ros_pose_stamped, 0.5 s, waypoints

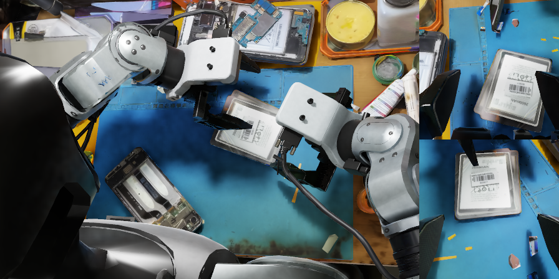R 214 -97 35, 24 73 -64, 94 -35 -6, 82. L 256 -39 55, -3 -69 -72, -100 5 -1, 70. Camera 5 -201 729, 26 28 -92, 13 -96 -26
right_pose: {position: {x: 0.2141, y: -0.0969, z: 0.0347}, orientation: {x: -0.751, y: -0.506, z: -0.333, w: 0.262}}
right_gripper: {position: 0.0818}
left_pose: {position: {x: 0.2556, y: -0.0387, z: 0.0552}, orientation: {x: 0.639, y: -0.673, z: 0.259, w: 0.266}}
left_gripper: {position: 0.0699}

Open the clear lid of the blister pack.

right_pose: {position: {x: 0.2141, y: -0.0968, z: 0.0347}, orientation: {x: -0.751, y: -0.507, z: -0.333, w: 0.263}}
left_pose: {position: {x: 0.2378, y: -0.0254, z: 0.0368}, orientation: {x: 0.561, y: -0.785, z: 0.130, w: 0.228}}
left_gripper: {position: 0.0697}
